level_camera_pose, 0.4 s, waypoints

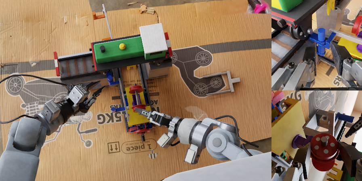R 18 1044 221, -79 43 43, -50 -87 -6, 44. L -118 1019 304, 63 46 63, 70 4 -72, 23. Camera 1206, 0 96 27, 100 0 0
R505761305421543543450413494044 L470755326563546563570504428023

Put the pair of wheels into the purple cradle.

R504762306420543542450413494000 L470755326563546563570504428022
